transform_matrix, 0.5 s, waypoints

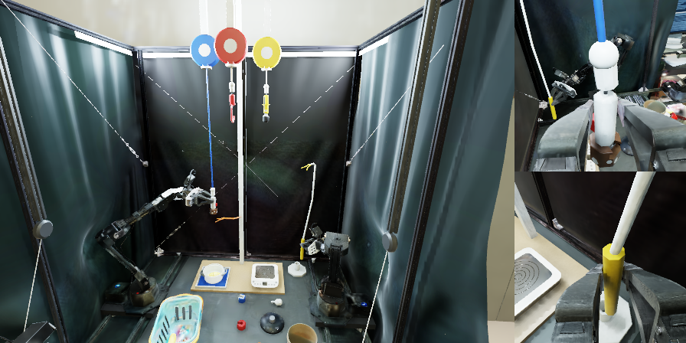R 299 -358 205, 69 68 -25, 71 -71 1, 18. L 122 121 542, -12 -99 -4, -99 12 0, 21. Camera -999 -168 1026, 96 6 -28, 6 -100 1
right matrix: 0.168 0.706 0.689 0.299 0.187 -0.708 0.681 -0.358 0.968 0.014 -0.250 0.205; gripper: 0.018
left matrix: 0.000 -0.992 -0.122 0.122 -0.041 0.122 -0.992 0.121 0.999 0.005 -0.041 0.542; gripper: 0.021

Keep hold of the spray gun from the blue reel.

right matrix: 0.196 0.707 0.680 0.304 0.172 -0.707 0.686 -0.350 0.965 -0.018 -0.260 0.184; gripper: 0.000
left matrix: 0.005 -0.994 -0.113 0.121 -0.033 0.113 -0.993 0.121 0.999 0.009 -0.032 0.542; gripper: 0.000
